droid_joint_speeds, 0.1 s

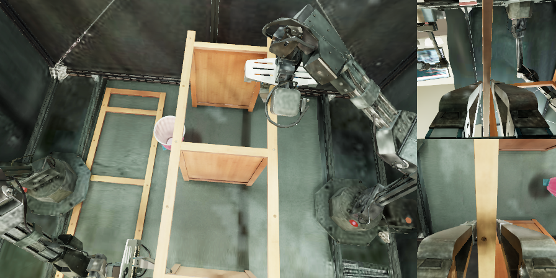R joints -33 8 -32 4 115 -121, 189 -153 337, -7 0 -100, -1 100 0, 21. L joints -50 20 42 -53 -80 -154, -221 58 168, 4 -99 9, 100 4 7, 9. Camera -155 -27 890, 38 2 -93, 9 -100 1

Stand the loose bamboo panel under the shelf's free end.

[0.00, 0.00, 0.00, 0.00, 0.00, 0.00, 1.00, 0.04, -0.04, 0.06, 0.02, 0.00, -0.19, 1.00]
